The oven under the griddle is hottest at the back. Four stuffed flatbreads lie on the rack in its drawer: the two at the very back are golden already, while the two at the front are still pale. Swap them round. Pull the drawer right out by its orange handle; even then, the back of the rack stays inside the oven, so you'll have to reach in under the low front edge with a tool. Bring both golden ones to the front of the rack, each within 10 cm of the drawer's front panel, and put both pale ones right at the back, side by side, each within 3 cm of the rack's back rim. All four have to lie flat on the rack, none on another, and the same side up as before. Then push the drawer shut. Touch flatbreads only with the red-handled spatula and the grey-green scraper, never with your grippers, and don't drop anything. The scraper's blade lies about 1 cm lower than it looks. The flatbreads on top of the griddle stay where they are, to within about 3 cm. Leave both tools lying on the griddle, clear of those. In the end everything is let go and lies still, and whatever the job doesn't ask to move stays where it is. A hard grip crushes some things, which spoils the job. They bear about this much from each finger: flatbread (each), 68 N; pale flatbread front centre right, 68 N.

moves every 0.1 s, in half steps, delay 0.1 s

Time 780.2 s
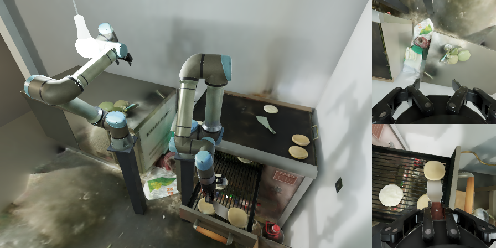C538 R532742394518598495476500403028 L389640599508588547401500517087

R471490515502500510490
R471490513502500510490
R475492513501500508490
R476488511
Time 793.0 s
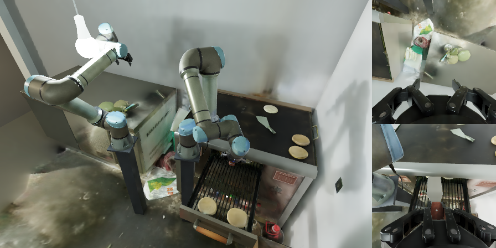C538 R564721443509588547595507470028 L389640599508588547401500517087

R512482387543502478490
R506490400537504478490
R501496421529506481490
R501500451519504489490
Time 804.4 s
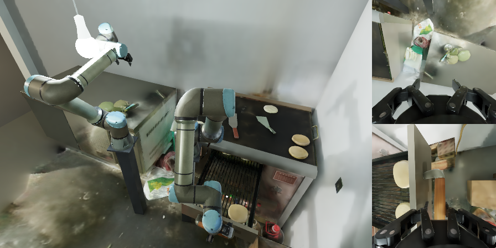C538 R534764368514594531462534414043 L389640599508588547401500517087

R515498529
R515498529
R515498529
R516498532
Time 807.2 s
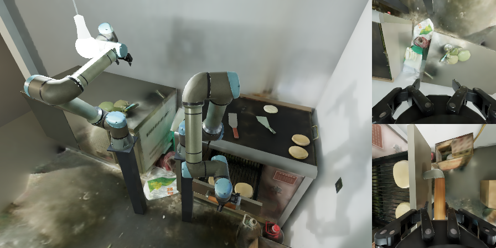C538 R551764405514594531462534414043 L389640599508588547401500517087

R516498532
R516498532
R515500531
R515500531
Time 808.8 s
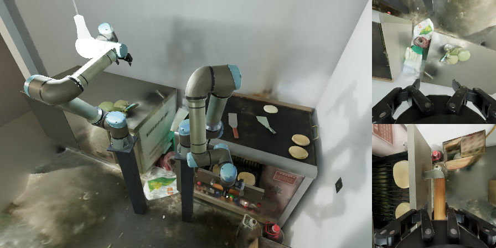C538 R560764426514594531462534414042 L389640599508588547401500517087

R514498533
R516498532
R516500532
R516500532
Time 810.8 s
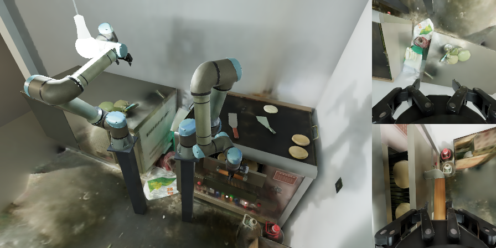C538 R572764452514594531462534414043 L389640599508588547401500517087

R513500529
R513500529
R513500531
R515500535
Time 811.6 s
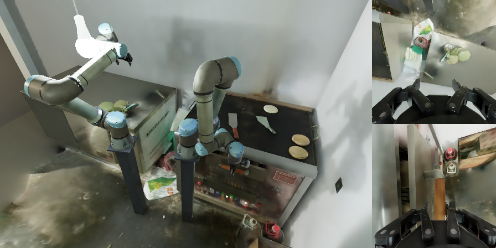C538 R577764463514594531462534414042 L389640599508588547401500517087

R513500529
R511500524
R508500523
R506500517
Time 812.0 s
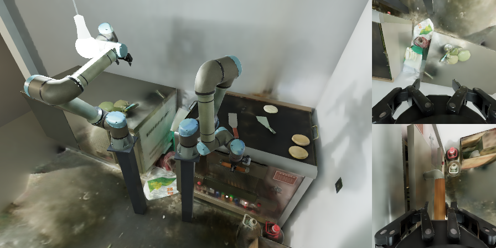C538 R579764467514594531462534414042 L389640599508588547401500517087

R505500513
R502500510
R502500510
R500498506
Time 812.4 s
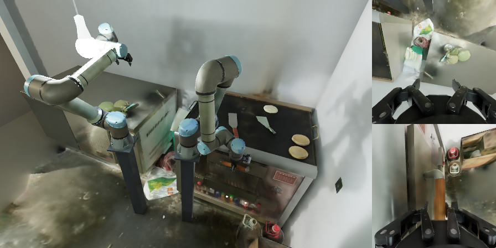C538 R579764469514594531462534414043 L389640599508588547401500517087

R499498503
R496486495
R494478489
R495470485
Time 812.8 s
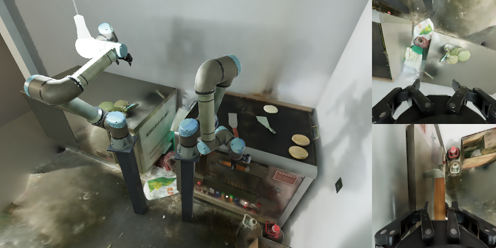C538 R579763469514594532462535414042 L389640599508588547401500517087

R495470485
R496470484
R498478488
R496480489500500500540
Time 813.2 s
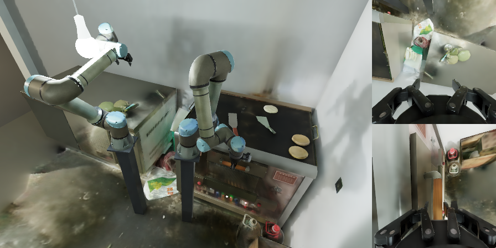C538 R578757467514594532462535414042 L389640599508588547401500517087

R496476489500500500540
R495470485498500501540
R495470487498500501532
R497482491500500500520
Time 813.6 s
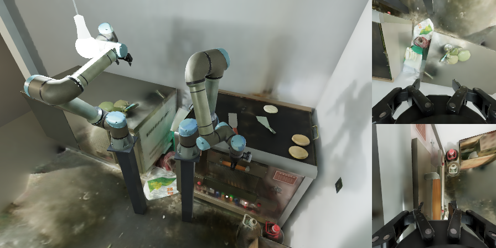C538 R577753465514594531462534414074 L389640599508588547401500517087

R501492496500500500508
hold
hold
hold
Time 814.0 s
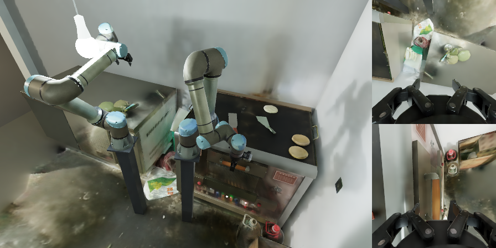C538 R577752464513594531462534414088 L389640599508588547401500517087

hold
R502494493
R506478475
R511452449
R514426427
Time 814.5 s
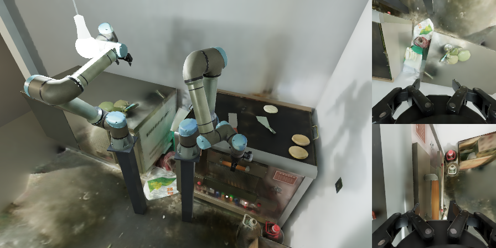C538 R578749461513594532462534414088 L389640599508588547401500517087

R511402419
R504386422
R497380433
R491386446
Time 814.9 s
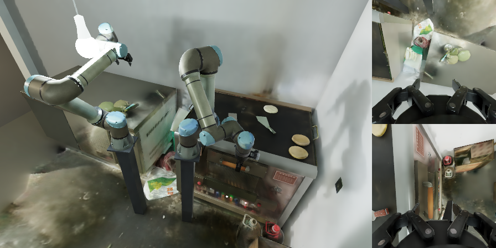C538 R579731447513594532462534414088 L389640599508588547401500517087

R490404461
R492436477
R495470491
R497492499
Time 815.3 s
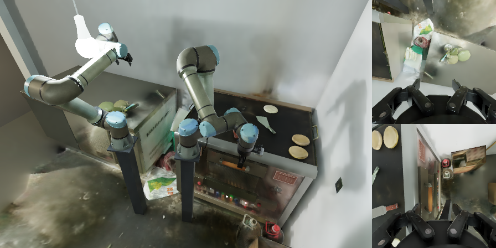C538 R578716441513594531462534414088 L389640599508588547401500517087

hold
hold
hold
hold
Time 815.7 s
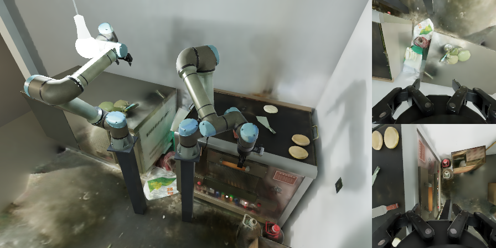C538 R578715441513594531462534414088 L389640599508588547401500517087

hold
hold
hold
hold
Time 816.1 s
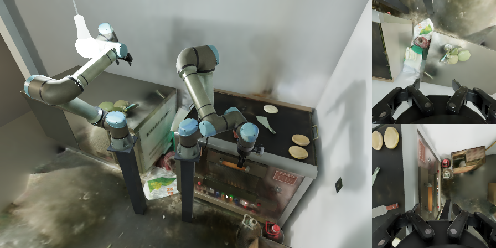C538 R578715441514594531462534414088 L389640599508588547401500517087

hold
hold
hold
hold
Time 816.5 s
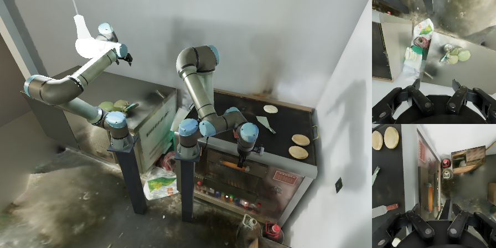C538 R578715441514594531462534414088 L389640599508588547401500517087

done
